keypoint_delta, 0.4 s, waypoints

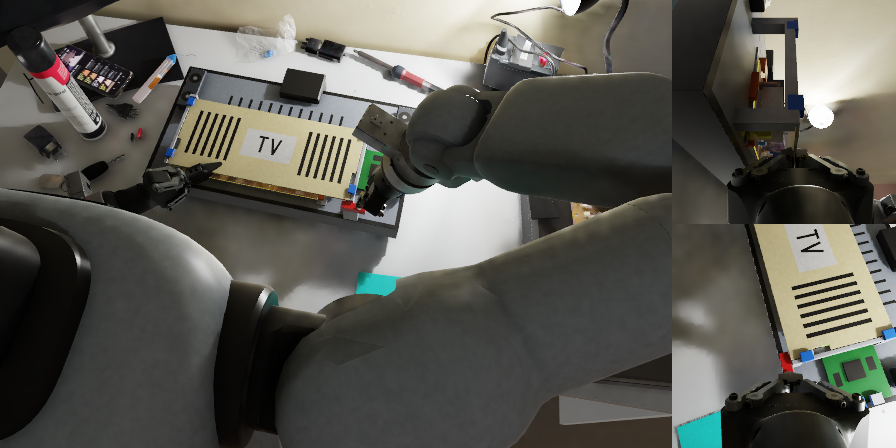R 37 753 360, -30 94 16, 46 0 89, 0. L -205 760 439, 89 0 46, 0 -100 0, 3. Camera 865, 0 92 40, 100 0 0

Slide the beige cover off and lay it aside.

R500502500500500499500500500 L499500495500503499500494499
